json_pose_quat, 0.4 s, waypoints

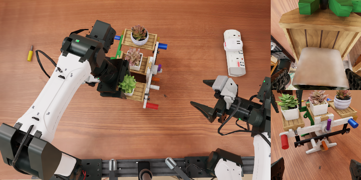R 212 -171 237, 51 76 -41, 83 -56 1, 76. L 252 51 199, -14 -48 -87, 97 -24 -2, 64. Camera 27 19 880, 30 0 -95, -3 -100 -1
{"right": {"position": [0.212, -0.171, 0.237], "rotation": [0.253, -0.739, -0.398, -0.482], "gripper": 0.076}, "left": {"position": [0.252, 0.051, 0.199], "rotation": [0.151, 0.758, 0.598, -0.211], "gripper": 0.064}}

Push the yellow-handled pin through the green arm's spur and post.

{"right": {"rotation": [0.253, -0.738, -0.398, -0.482], "gripper": 0.075}, "left": {"position": [0.269, 0.107, 0.219], "rotation": [0.188, 0.791, 0.557, -0.168]}}
